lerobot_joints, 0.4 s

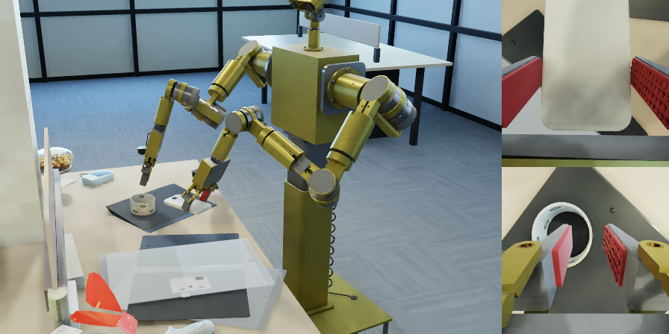R joints -39 107 -144 69 14 -111 -96, 575 -177 118, 26 -18 -95, -49 -87 3, 29. L joints -132 -79 145 -104 -43 86 -2, 509 112 120, 21 -45 -87, -90 -43 0, 74. Torso joints 173. Base. Camera 1152 1706 872, -44 -83 -34, -88 47 0
{"right_j1.pos": -39.5, "right_j2.pos": 106.9, "right_j3.pos": -144.0, "right_j4.pos": 68.9, "right_j5.pos": 13.9, "right_j6.pos": -110.8, "right_j7.pos": -95.7, "right_grip.pos": 35, "left_j1.pos": -131.6, "left_j2.pos": -78.9, "left_j3.pos": 145.2, "left_j4.pos": -104.2, "left_j5.pos": -43.2, "left_j6.pos": 85.8, "left_j7.pos": -2.1, "left_grip.pos": 89, "t1.pos": 173.3, "forward.pos": 0.0, "left.pos": 0.0, "turn_left.pos": 0.0}

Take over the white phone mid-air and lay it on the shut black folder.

{"right_j1.pos": -35.7, "right_j2.pos": 109.6, "right_j3.pos": -137.3, "right_j4.pos": 66.5, "right_j5.pos": 21.9, "right_j6.pos": -113.8, "right_j7.pos": -74.8, "right_grip.pos": 62, "left_j1.pos": -135.3, "left_j2.pos": -85.8, "left_j3.pos": 145.8, "left_j4.pos": -95.6, "left_j5.pos": -47.6, "left_j6.pos": 85.7, "left_j7.pos": 8.0, "left_grip.pos": 72, "t1.pos": 173.3, "forward.pos": -0.1, "left.pos": 0.2, "turn_left.pos": 0.0}
